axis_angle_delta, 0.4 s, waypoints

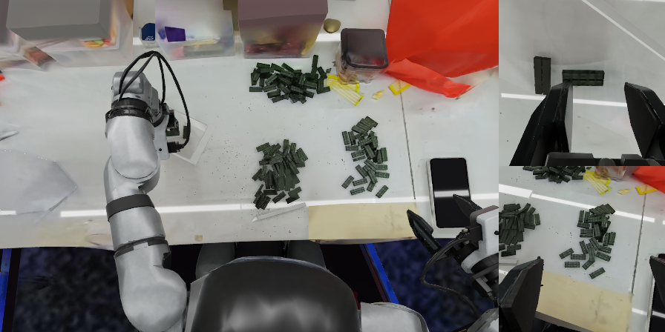R 168 -273 200, 73 34 -59, 40 -92 -3, 80. L 309 252 21, -2 0 -100, -19 98 1, 39. Camera 126 36 711, 17 2 -99, 9 -100 0

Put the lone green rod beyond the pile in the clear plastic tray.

right position: 0.0 0.0 0.0
left position: -0.3 -0.8 8.1; rotation: 0.30 0.28 0.91 1.0; gripper: 3.9
